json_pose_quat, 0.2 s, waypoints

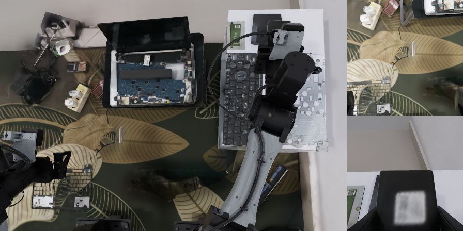R 566 -380 460, 91 -14 -40, -12 -99 5, 53. L 279 225 444, 43 -1 -90, -3 -100 -1, 98. Camera 282 -194 1091, 15 12 -98, 0 -99 -12
{"right": {"position": [0.566, -0.380, 0.460], "rotation": [0.057, 0.834, -0.038, 0.547], "gripper": 0.053}, "left": {"position": [0.279, 0.225, 0.444], "rotation": [0.001, -0.976, 0.017, -0.219], "gripper": 0.098}}

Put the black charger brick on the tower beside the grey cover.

{"right": {"position": [0.579, -0.408, 0.479], "rotation": [0.056, 0.814, -0.014, 0.578], "gripper": 0.012}}
